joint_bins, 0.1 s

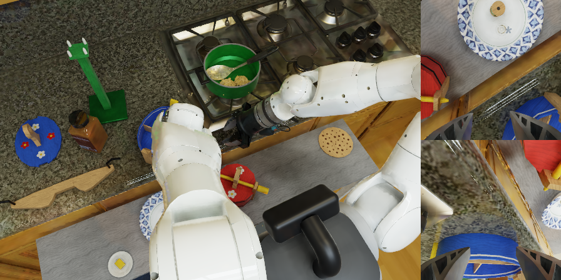R joints 62 -58 -76 -122 -66 -5 -17, 407 -51 99, 30 56 -77, -86 51 4, 39. L joints -86 -93 75 -122 28 -42 19, 338 117 135, 14 1 -99, 57 82 9, 34. Camera 1 194 977, 42 -20 -89, -43 -90 0

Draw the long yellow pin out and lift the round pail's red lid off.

133 139 107 124 101 144 119 119 131 117 116 137 117 121 129 105
